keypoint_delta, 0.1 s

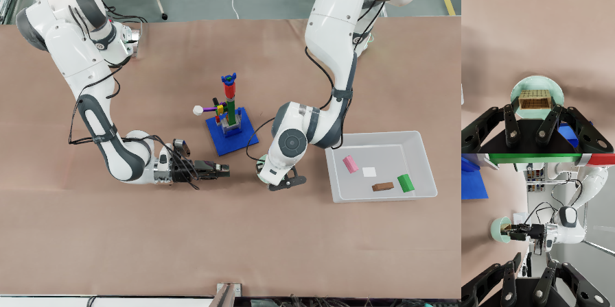R -43 843 252, 100 -2 -2, -2 -100 0, 58. L 121 976 304, -2 99 12, -97 1 -26, 69. Camera 1022, -3 94 35, 100 4 0

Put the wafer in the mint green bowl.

R500500500500504500500496500 L497508495536500511459501491
